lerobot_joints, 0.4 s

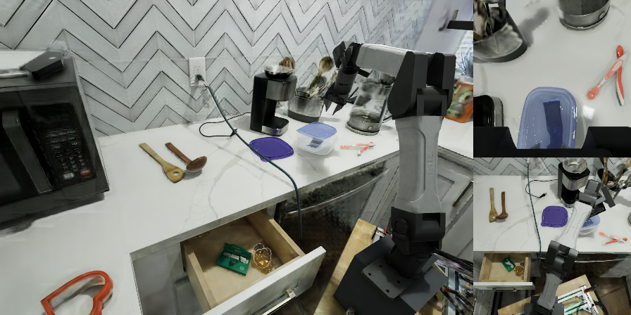R joints -24 121 121 -53 18 45, 466 -233 176, 38 -50 -77, -91 -33 -24, 26. Camera -73 503 474, 72 -44 -53, -49 -87 5
{"j1.pos": -24.1, "j2.pos": 121.3, "j3.pos": 120.5, "j4.pos": -53.4, "j5.pos": 17.8, "j6.pos": 44.8, "grip.pos": 35}

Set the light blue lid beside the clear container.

{"j1.pos": -25.4, "j2.pos": 127.2, "j3.pos": 123.4, "j4.pos": -56.9, "j5.pos": 20.3, "j6.pos": 48.3, "grip.pos": 37}
